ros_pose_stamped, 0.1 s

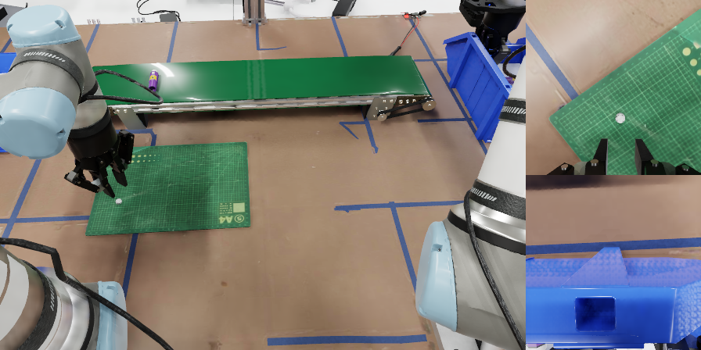R 689 -555 46, 0 0 -100, 100 -3 0, 33. L 335 271 64, 0 0 -100, 82 -57 0, 26. Camera -131 18 631, 65 -2 -76, -5 -100 -1
right_pose: {position: {x: 0.6894, y: -0.5554, z: 0.0457}, orientation: {x: -0.717, y: -0.697, z: 0.000, w: 0.003}}
right_gripper: {position: 0.0328}
left_pose: {position: {x: 0.3354, y: 0.2711, z: 0.0644}, orientation: {x: -0.886, y: -0.463, z: 0.000, w: 0.000}}
left_gripper: {position: 0.0261}

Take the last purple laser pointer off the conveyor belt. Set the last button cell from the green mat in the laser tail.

right_pose: {position: {x: 0.6894, y: -0.5553, z: 0.0813}, orientation: {x: -0.717, y: -0.697, z: 0.000, w: 0.002}}
right_gripper: {position: 0.0324}
left_pose: {position: {x: 0.3353, y: 0.2709, z: 0.0642}, orientation: {x: -0.886, y: -0.464, z: 0.000, w: 0.001}}
left_gripper: {position: 0.0260}
